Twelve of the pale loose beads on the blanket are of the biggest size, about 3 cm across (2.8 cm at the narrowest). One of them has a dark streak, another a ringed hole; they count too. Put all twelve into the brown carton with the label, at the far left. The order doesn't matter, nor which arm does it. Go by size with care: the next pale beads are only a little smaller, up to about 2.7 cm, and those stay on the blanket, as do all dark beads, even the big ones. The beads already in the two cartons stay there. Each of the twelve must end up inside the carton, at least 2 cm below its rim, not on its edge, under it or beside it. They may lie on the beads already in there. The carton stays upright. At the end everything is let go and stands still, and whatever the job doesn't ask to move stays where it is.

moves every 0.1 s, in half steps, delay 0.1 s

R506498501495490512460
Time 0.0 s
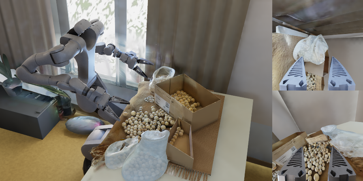C534 R481763580588535468457530415119e329727643 L525765702587538469534407485120e366726744

R510498503490480521460
R519492510488476525460
R519492508488476525460
R522484506486474523466e610604331
R524484502486474523489e596548288
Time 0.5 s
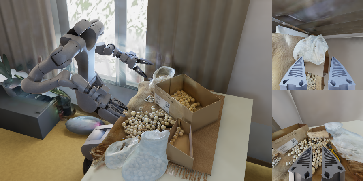C534 R483764581584551480468517407037e342745621 L525765702587538469534407485120e366726744

R520488498484474527500e576484256
R519488492479472530500e565426245
R517488490477470532500e562378259
R519488490479470532500e568354299
R519492494481472530500e576352348
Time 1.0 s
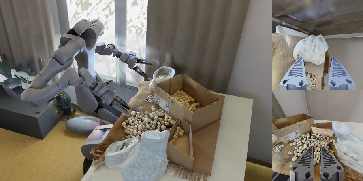C534 R486762582574567491486502401031e357738575 L525765702587538469534407485120e366726744

R519492494484476527500
R514496501486476527500
R514494501486474527500
R514492499486474527500
R514492499486476527500
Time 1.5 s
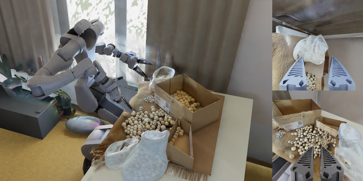C534 R490762583556583497510490401031e376709551 L525765702587538469534407485120e366726744

R519478492489486511500
R531460489487484511500e605488469
R537454489485478515500e623468467
R537450491485476515500e621448469
R541444494482470520500e637420472
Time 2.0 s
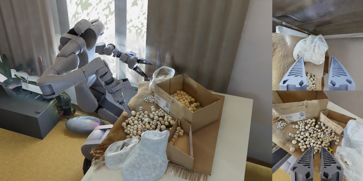C534 R489767583544590498520488403031e390705546 L525765702587538469534407485120e366726744

R539440493480464526500e649390477
R537438491478464526500e646380483
R529438487476468522500e624382487
R522438480474472518500e599386491
R516440473475478512500e573396493
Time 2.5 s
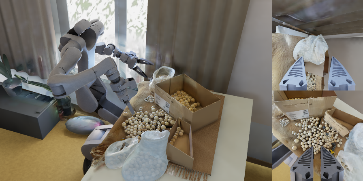C534 R492767586535593502530491405031e403702544 L525765702587538469534407485120e366726744

R515444469479484506500e549414496
R515448471484490501500e528438499
R522456482490496495500
R509484495
hold
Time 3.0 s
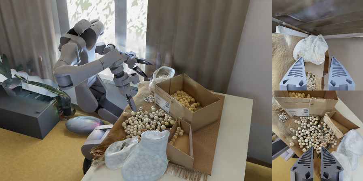C534 R494760582532595495539483409031e412690543 L525765702587538469534407485120e366726744

hold
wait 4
R499502508502500500500e500500500
R499510532508502503500e506500501
R498522562514502505500e514496501
R494530592517504508500e522492504
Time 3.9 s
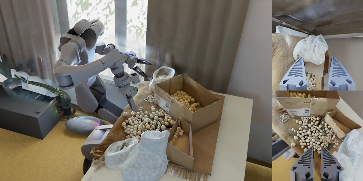C534 R493762587529596499538487409031e413690543 L525765702587538469534407485120e366726744

R494530606519506508500e530488505
R487534617523506510500e533482507
R481538619523508514500e535476507
R482538609519512514500e539468510
R477540598517516514500e535464509
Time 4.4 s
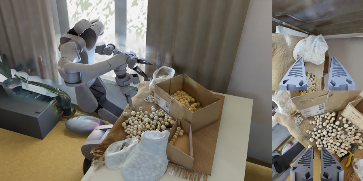C534 R488773611519597514534507406031e419687544 L525765702587538469534407485120e366726744

R476542582513520511500e531458511
R479544558509522511500e527454511
R485542535503524508500e523452512
R489542513500526504500e519452512
R494540497498524502500e511452511
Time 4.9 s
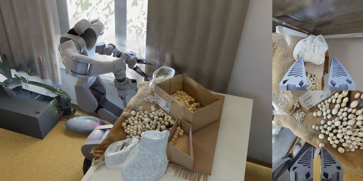C534 R479788628508598520510520402031e427677547 L525765702587538469534407485120e366726744

R501530484498522500500e509456511
R504524476496518500500e505462509
R508516479496514498500e505472509
R505508488498508498500e502482504
R504500498e502492502
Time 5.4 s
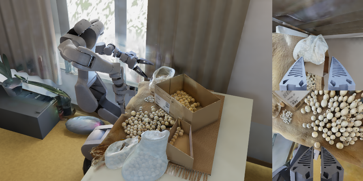C534 R477796623509598516494517402031e428668549 L525765702587538469534407485120e366726744

R504498504
R502500504
R502500504
R504498504
R504498504
R502500504
hold
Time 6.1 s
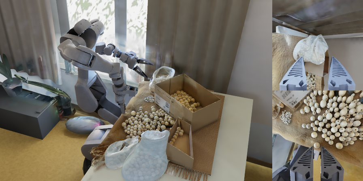C534 R478796622510598516493517402031e429667549 L525765702587538469534407485120e366726744

hold
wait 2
R504502502
R508506503
R508512503
R506516503
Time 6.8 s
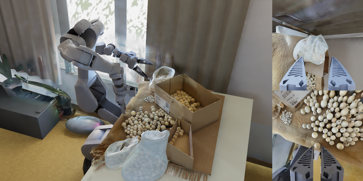C534 R478797623510598516493517402031e429667550 L525765702587538469534407485120e366726744

R504518502
R506518501
R506512501
R506510501
R506510501
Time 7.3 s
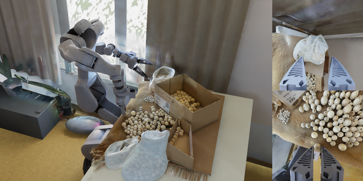C534 R478800624510598516493517402031e432669550 L525765702587538469534407485120e366726744

R506510501
R506512501
R508512501
R508512501
R506508501
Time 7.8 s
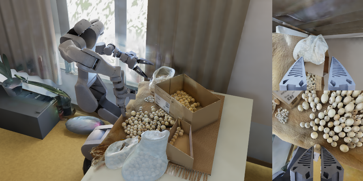C534 R478803624510598516493517402031e433671550 L525765702587538469534407485120e366726744

R504502498
R506500499
R506500499
R506500499
R504500498
hold
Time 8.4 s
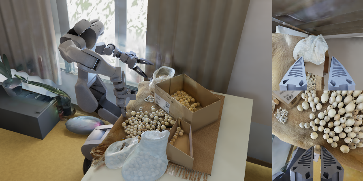C534 R479804624510598516493517402031e434671551 L525765702587538469534407485120e366726744

hold
hold
R502500500500500500495
R502500500500500500495
R500500500500500500494
R498500500500500500494
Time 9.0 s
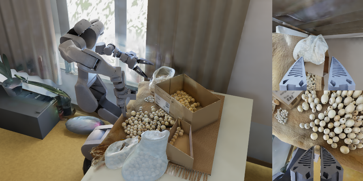C534 R479804624510598516493517402027e434671551 L525765702587538469534407485120e366726744

R498500500500500500495
R498500500500500500495
R496476496500500500507
R495450491
R511422493496496496500
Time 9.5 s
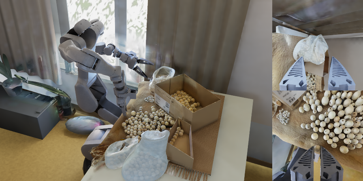C534 R479801624511598516494517402027e433670551 L525765702587538469534407485120e366726744

R530406497495492491500
R559406509493488487500
R575416517491488487500
R583426518491488487500
R583430520491486487500
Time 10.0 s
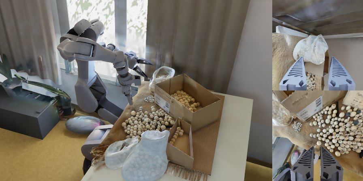C534 R492779627518597513503513401027e433658555 L525765702587538469534407485120e366726744

R584432522491486487500
R584434524491486487500
R586436526493486489500
R586436528493486489500e539484540
R586438528493488487500e539488540
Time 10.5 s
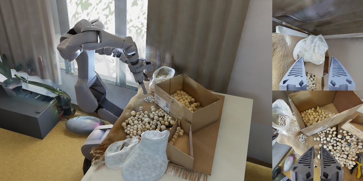C534 R515761633529595509518504402027e443649565 L525765702587538469534407485120e366726744

R584444526491488487500
R582446524491486489500
R578450525493488489500
R543474514497494494500
R510496505
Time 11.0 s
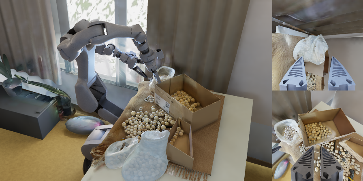C534 R536747640538592507527496404027e451646575 L525765702587538469534407485120e366726744

R498502500
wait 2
R510506501e508506505
R538520503498496498500e525524512
R570540508497494494500e544548520
R591566514497492494500e560574528
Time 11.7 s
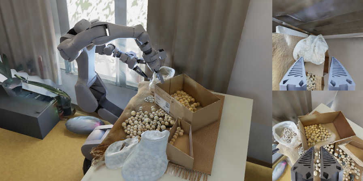C534 R540748640540591507529495404027e453648576 L525765702587538469534407485120e366726744

R601588519499492494500e567596536
R598610523499492494500e564612544
R588624528498492496500e558622551
R572632531498494498500e547626558
R552630527498496500500e533622559
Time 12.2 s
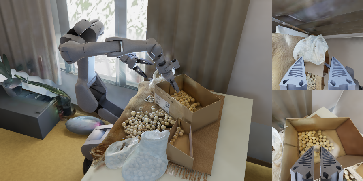C534 R569771644548588507536488407027e469674587 L525765702587538469534407485120e366726744

R530620525498496502500e519606554
R514598519e510582543
R503562514e503550528
R497528508e501522512
R498506504
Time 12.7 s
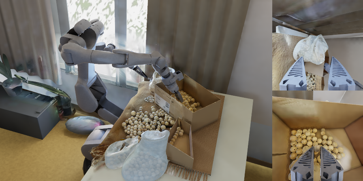C534 R576793648548588507538487408027e473694597 L525765702587538469534407485120e366726744

hold
hold
hold
R500500500498500500514
hold
R500500498500500500496
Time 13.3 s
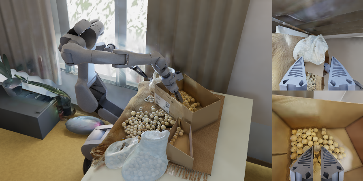C534 R576793649547588507538487408035e473695597 L525765702587538469534407485120e366726744

R500500498500500500492
hold
hold
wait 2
R492482499
R482464496
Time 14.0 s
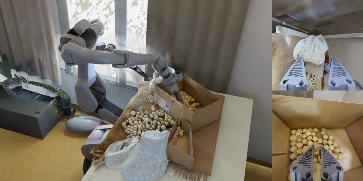C534 R576793649547588507538486409029e473694597 L525765702587538469534407485120e366726744

R467440489498494504500
R457426482495486510500
R452418476495482512500
R448418471493480511500
R449418463491480511500
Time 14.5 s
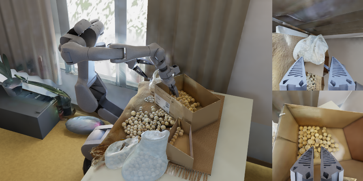C534 R567780646541591509547487413029e472683591 L525765702587538469534407485120e366726744

R451416463493480511500
R449418463493478511500
R447420461491478511500
R451426465493482509500e473422491
R455432468493484509500e470420495
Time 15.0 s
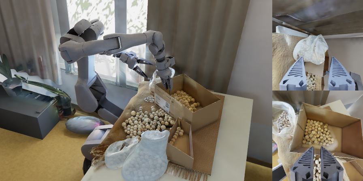C534 R551760637527596509566488426029e468666587 L525765702587538469534407485120e366726744

R482454480496490504500
R499480494
R498498496
R498500496
R498500496
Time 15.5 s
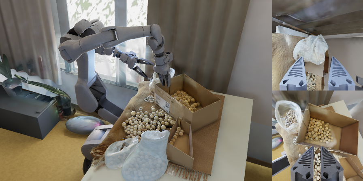C534 R547753635524597509571489430029e464657586 L525765702587538469534407485120e366726744

R498502496
hold
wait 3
R497504492498500500500e497498494
R489518465494498499500e491498483
R478536434488494501500e483496468
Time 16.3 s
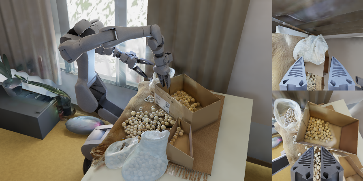C534 R546754632524597507571488431029e463657585 L525765702587538469534407485120e366726744

R466550409484490501500e474494457
R445562399482488504500e465494449
R423570393483486507500e457494442
R403578397485482509500e447496437
R383580415491480511500e442498436
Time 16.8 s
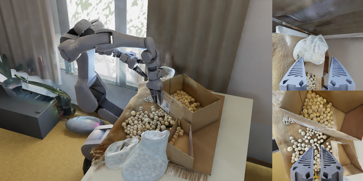C534 R533769609519598495577481439029e457656575 L525765702587538469534407485120e366726744

R367580440497480514500e439502440
R356574467503480514500e439506444
R356566493507480515500e440508450
R366554516511482513500e446508459
R385540528513486511500e453508468
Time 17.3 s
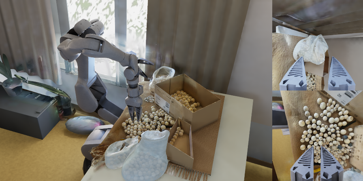C534 R493791593506600494589492456029e441657559 L525765702587538469534407485120e366726744

R415526530511490507500e464508477
R450512524508494503500e479504486
R485504513e492502495
R503500506
R506500503
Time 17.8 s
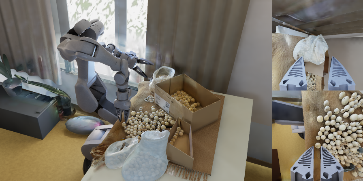C534 R477796597500600500592500461029e434658554 L525765702587538469534407485120e366726744

R506500505
R506500505
R506500503
R504500502
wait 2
R502506502
R504510502
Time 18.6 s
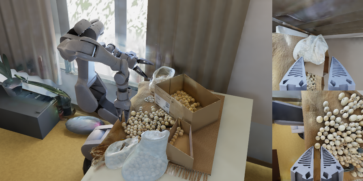C534 R478796598501600501592499461029e434658554 L525765702587538469534407485120e366726744

R502514502
R502516502
R502516500
R502516500
R502510500
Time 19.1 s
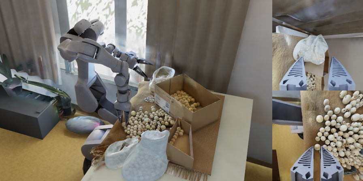C534 R478800598501600501592499461029e435660554 L525765702587538469534407485120e366726744

R500508500
R500510500
R500510500
R500510500
R502512498
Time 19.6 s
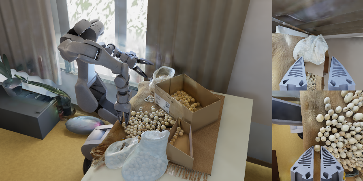C534 R478802598501600501592499461029e436662554 L525765702587538469534407485120e366726744

R502512498
R500506498
hold
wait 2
R500502500500500500495
R500502500500500500495
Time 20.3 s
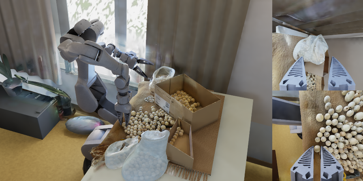C534 R478803598501600501592499461028e437663554 L525765702587538469534407485120e366726744

R500500500500500500494
R500500498500500500494
R500500498500500500495
R498500500500500502495
R498476500500500502507
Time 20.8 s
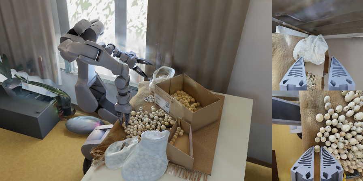C534 R478803598502600501592499462026e437663554 L525765702587538469534407485120e366726744

R498452500
R516422505500502496500
R533404513501506494500
R556406521503508492500
R570414524503510492500
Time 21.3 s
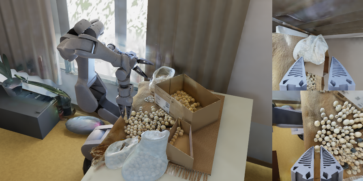C534 R483788600504600502591498460026e433654556 L525765702587538469534407485120e366726744

R578422525503510492500
R578426527503508492500
R580428529503510492500
R580430529503510492500
R581432532503510492500
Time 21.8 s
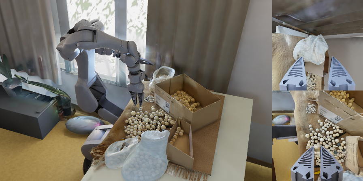C534 R504769608512599505588492452026e438647563 L525765702587538469534407485120e366726744

R581434534503510494500
R581436534503508494500
R579438535503508494500
R579440537503510494500
R581440537505510492500
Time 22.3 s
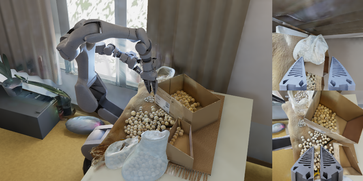C534 R526752616520598506583486445026e446642573 L525765702587538469534407485120e366726744

R575446535505508494500
R569450534502508496500
R538472522
R509494509
R496502504
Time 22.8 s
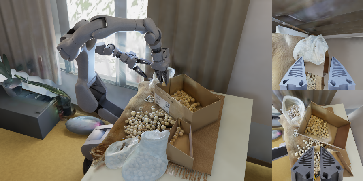C534 R542740622525597506579484440026e453642582 L525765702587538469534407485120e366726744

R496500502
R496500502
R496500502
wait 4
R510506503502500498500e504506498
R537524511503502494500e520526502
R576550523503502488500e543554510
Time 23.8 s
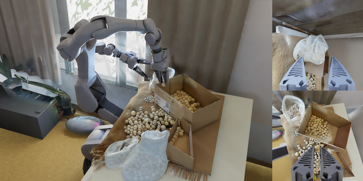C534 R543741623525597507578484440026e455644583 L525765702587538469534407485120e366726744

R599580535505504486500e560582520
R611604542507508487500e566606528
R610624546507512485500e565624536
R602638547507514485500e555636539
R582644548509516489500e542638544
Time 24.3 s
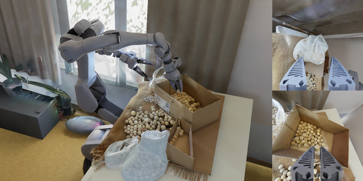C534 R570762631539592508570476433026e468666589 L525765702587538469534407485120e366726744

R561640540509518491500e528630545
R539624530507518493500e514612541
R522600522506514497500e507588535
R509564517504510498500e502554522
R505526507e499522510
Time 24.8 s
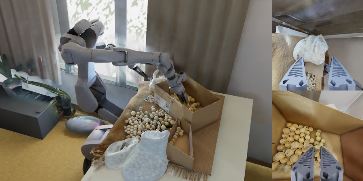C534 R583791638547588507558475423026e474692598 L525765702587538469534407485120e366726744

R503506506
R503498506
R501498506
R502498504
R502498504
hold
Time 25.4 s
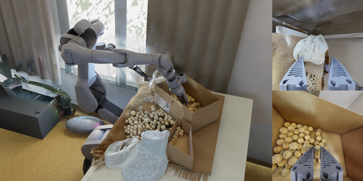C534 R583793638547588506557475422026e474695600 L525765702587538469534407485120e366726744

hold
hold
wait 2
R500500500500500500514
R500500500500500500505
hold
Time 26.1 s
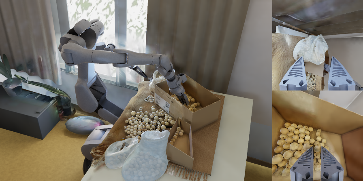C534 R583793638547588507557475422032e474695600 L525765702587538469534407485120e366726744

hold
hold
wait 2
R488478499
R476456496
R461428486500500504500
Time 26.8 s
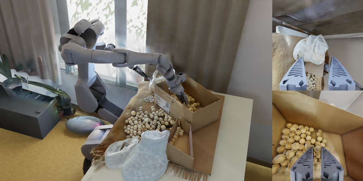C534 R582790639547588507557476422031e473692597 L525765702587538469534407485120e366726744

R447412481499502508500
R438404480499504508500
R432406478501504508500
R428412477501504510500
R426414475499504510500
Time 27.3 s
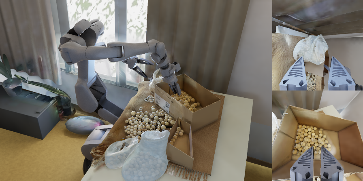C534 R566769638541591508557482420031e469677586 L525765702587538469534407485120e366726744

R422416477499502508500
R420418477499502508500
R424426479499504508500e456418472
R429430482499502506500e454416478
R467452487
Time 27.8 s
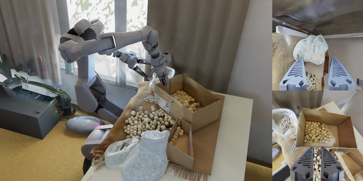C534 R545751634533594509556488418031e462662578 L525765702587538469534407485120e366726744

R493482491
R497502494
R496502496
R496502496
R496502496
R498502498
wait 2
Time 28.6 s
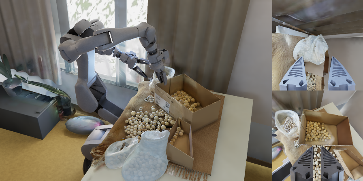C534 R542746633533594508556488418031e458656576 L525765702587538469534407485120e366726744

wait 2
R496508496e498500498
R487534487498500502500e493504489
R472564481498500502500e488508479
R452590476498500502500e481512468
R432606474498502504500e475514462
R410614478499502508500e471516461
